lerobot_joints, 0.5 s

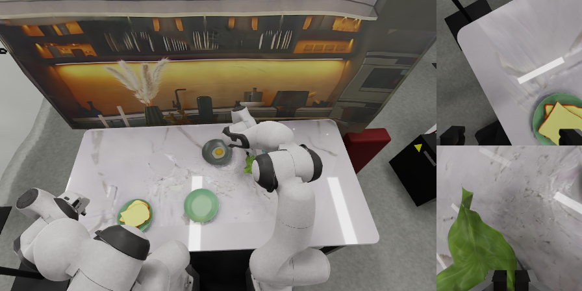R joints -4 36 12 -101 -18 113 -61, 576 -179 98, -35 -21 -91, 76 51 -41, 6. L joints 35 -17 26 -150 10 134 38, 206 583 244, 0 0 -100, 87 -50 0, 78. Camera -94 -4 1219, 55 -1 -84, -5 -100 -2
{"right_j1.pos": -3.8, "right_j2.pos": 36.4, "right_j3.pos": 12.2, "right_j4.pos": -100.9, "right_j5.pos": -17.9, "right_j6.pos": 112.7, "right_j7.pos": -60.6, "right_grip.pos": 8, "left_j1.pos": 34.9, "left_j2.pos": -17.2, "left_j3.pos": 25.9, "left_j4.pos": -149.7, "left_j5.pos": 10.1, "left_j6.pos": 133.7, "left_j7.pos": 37.5, "left_grip.pos": 100}

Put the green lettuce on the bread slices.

{"right_j1.pos": 4.5, "right_j2.pos": 31.7, "right_j3.pos": 16.9, "right_j4.pos": -107.8, "right_j5.pos": -9.6, "right_j6.pos": 112.7, "right_j7.pos": -39.2, "right_grip.pos": 6, "left_j1.pos": 34.9, "left_j2.pos": -17.2, "left_j3.pos": 25.9, "left_j4.pos": -149.7, "left_j5.pos": 10.1, "left_j6.pos": 133.7, "left_j7.pos": 37.5, "left_grip.pos": 100}
